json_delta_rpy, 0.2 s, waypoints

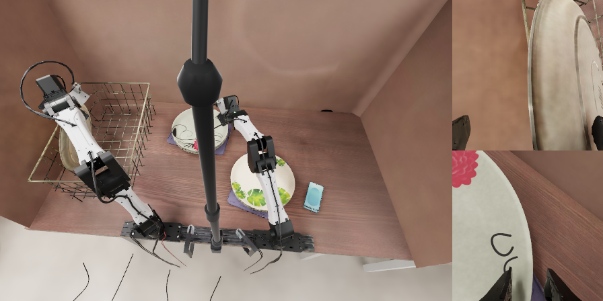R 619 23 75, 64 30 -70, 58 -79 20, 21. L 334 616 339, 39 66 -64, -8 -67 -74, 88. Camera -180 -30 964, 54 2 -84, 8 -100 2

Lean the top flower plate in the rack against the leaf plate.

{"right": {"rotation": {"roll": 0.0, "pitch": -0.1, "yaw": 0.0}}, "left": {"position": {"x": -0.4, "y": 33.3, "z": 7.6}, "rotation": {"roll": 5.9, "pitch": 2.7, "yaw": -2.0}, "grip": 0.92}}
